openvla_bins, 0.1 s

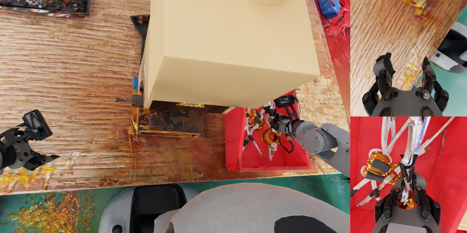R 406 12 957, -28 -25 93, 95 -21 23, 16. L -360 81 643, 30 -8 95, 57 82 -11, 74. Camera 880, 22 -26 -94

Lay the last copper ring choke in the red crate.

128 129 130 128 128 128 0 128 128 128 128 128 128 158
